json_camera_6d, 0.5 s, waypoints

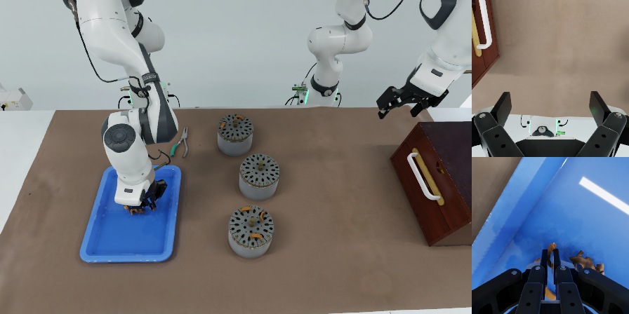R -269 153 914, -3 58 81, -79 48 -37, 9. L 428 -111 762, -4 47 88, -100 6 -7, 88. Camera 865, 3 -60 -80
{"right": {"position": [-0.269, 0.153, 0.914], "rotation": [0.610, 0.655, -0.446, -0.792, 0.483, -0.373], "gripper": 0.009}, "left": {"position": [0.428, -0.111, 0.762], "rotation": [0.087, 0.879, -0.469, -0.996, 0.060, -0.073], "gripper": 0.088}}

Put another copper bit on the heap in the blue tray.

{"right": {"position": [-0.269, 0.165, 0.919], "rotation": [0.625, 0.641, -0.445, -0.780, 0.492, -0.387], "gripper": 0.000}, "left": {"position": [0.427, -0.111, 0.762], "rotation": [0.087, 0.879, -0.469, -0.996, 0.060, -0.073], "gripper": 0.088}}
